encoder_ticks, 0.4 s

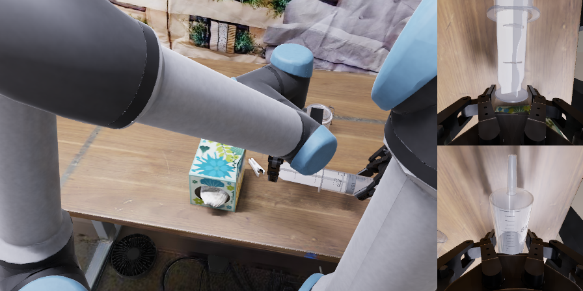R joints -211 -86 130 -121 -63 62, 433 -220 90, 5 49 -87, -100 9 0, 46. L joints -226 -75 114 -129 -90 49, 452 -24 88, -1 0 -100, -100 9 1, 48. Camera -119 0 713, 70 13 -70, 18 -98 -1
-348,1073,3528,674,1329,2750,46,-523,1197,3351,576,1021,2611,48

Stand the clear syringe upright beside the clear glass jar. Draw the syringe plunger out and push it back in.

-323,1047,3519,700,1336,2776,6,-550,1195,3316,610,1021,2584,8
